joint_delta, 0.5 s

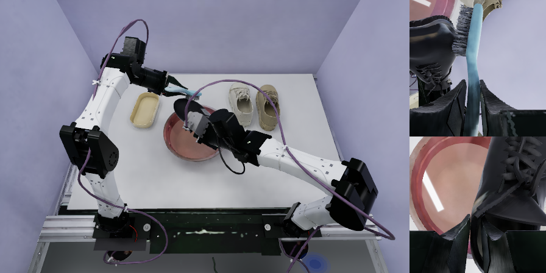R joints 50 85 62 -11 2 -25, 289 13 175, 55 62 -55, 83 -42 36, 11. L joints -10 113 117 -64 43 -74, 408 87 277, 23 -74 -64, 70 -33 64, 17. Camera -111 12 849, 50 0 -86, 0 -100 0

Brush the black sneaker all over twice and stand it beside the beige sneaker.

R499497499506513439489 L398501495492496558483
